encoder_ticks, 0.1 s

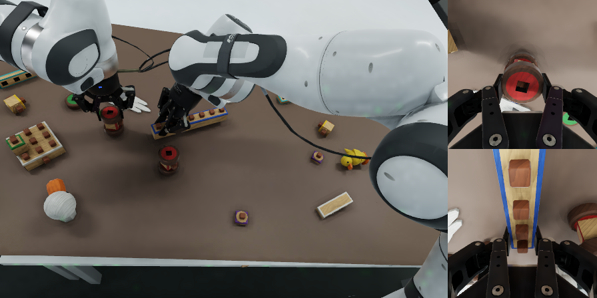R joints 30 25 7 -105 36 132 78, 477 65 51, -20 45 -87, -91 -41 0, 32. L joints -11 5 -16 -128 2 133 143, 493 197 66, 0 -1 -100, -22 98 -1, 52. Camera 8 11 714, 52 -15 -84, -2 -99 16
2385,2334,2126,850,2463,3547,2930,32,1921,2105,1861,593,2066,3561,3670,52

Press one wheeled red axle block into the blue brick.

2385,2334,2126,850,2463,3547,2930,0,1921,2113,1861,597,2068,3563,3667,12
